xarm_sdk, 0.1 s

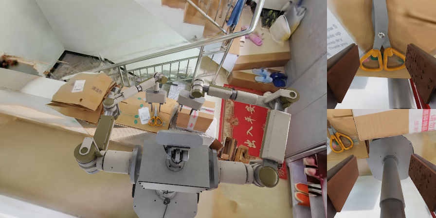R 399 -70 330, -5 9 -99, -27 -96 -7, 59. L 495 140 128, -39 -2 -92, 4 -100 0, 52. Camera -161 49 1360, 48 2 -88, 9 -100 2
right.set_servo_cartesian([399.0, -69.5, 329.8, -175.7, 4.4, -15.1])
right.set_gripper_position(599)
left.set_servo_cartesian([494.6, 139.7, 128.0, 179.7, 23.2, 1.9])
left.set_gripper_position(521)

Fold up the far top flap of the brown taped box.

right.set_servo_cartesian([425.9, -72.4, 322.9, -177.2, 5.3, -31.2])
right.set_gripper_position(591)
left.set_servo_cartesian([492.9, 139.6, 124.5, 179.8, 23.2, 2.0])
left.set_gripper_position(524)
